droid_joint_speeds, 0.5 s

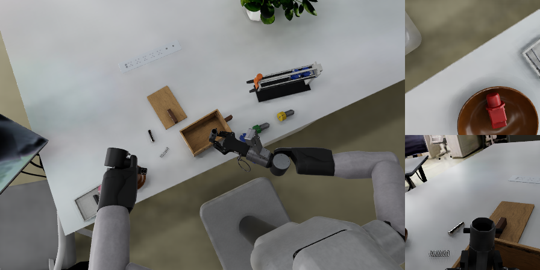R joints 28 40 -73 -105 55 -9 -22, 450 45 157, 75 64 -18, 60 -76 -23, 25. L joints -97 46 129 -67 104 -58 29, 463 368 77, -1 -1 -100, 51 86 -1, 31. Camera 283 172 1120, 20 -9 -98, -41 -91 0

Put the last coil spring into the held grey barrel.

[0.00, 0.00, 0.00, 0.00, 0.00, 0.00, 0.00, 0.83, -0.02, -0.28, 0.09, 0.03, 0.25, 0.20, 0.26, 0.56]
